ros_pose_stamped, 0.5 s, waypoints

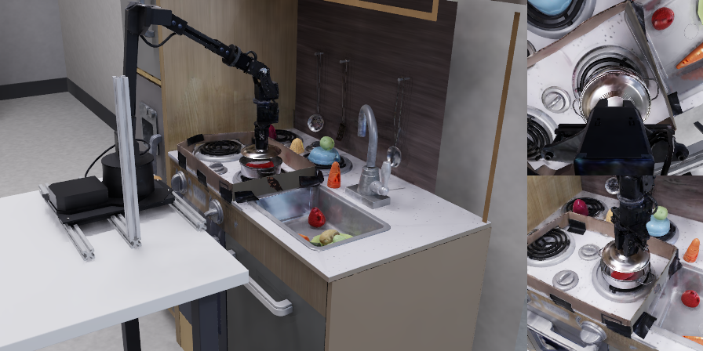R 296 -30 95, 1 0 -100, -52 -85 0, 16. Camera -386 -1137 558, 49 78 -39, 85 -53 0
pose: {position: {x: 0.2956, y: -0.0304, z: 0.0948}, orientation: {x: 0.963, y: -0.270, z: 0.003, w: 0.001}}
gripper: {position: 0.0163}

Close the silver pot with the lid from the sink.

pose: {position: {x: 0.2948, y: -0.0305, z: 0.0844}, orientation: {x: 0.962, y: -0.273, z: 0.001, w: 0.001}}
gripper: {position: 0.0000}
